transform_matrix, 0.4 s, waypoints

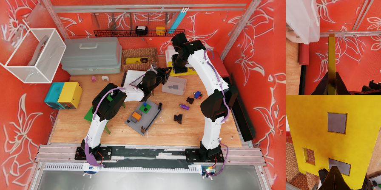R 438 -157 210, 38 2 -93, -92 -13 -38, 0. L 457 -129 185, 70 -71 4, -2 3 100, 7. Camera -117 12 845, 51 3 -86, 2 -100 -2
right matrix: 0.124 -0.917 0.379 0.438 -0.992 -0.127 0.017 -0.157 0.032 -0.378 -0.925 0.210; gripper: 0.000
left matrix: 0.712 -0.019 0.702 0.457 0.702 0.032 -0.712 -0.129 -0.009 0.999 0.036 0.185; gripper: 0.007

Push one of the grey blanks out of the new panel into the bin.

right matrix: 0.114 -0.918 0.380 0.433 -0.993 -0.115 0.021 -0.159 0.024 -0.380 -0.925 0.217
left matrix: 0.730 -0.009 0.683 0.454 0.683 0.025 -0.730 -0.133 -0.010 1.000 0.025 0.182; gripper: 0.000
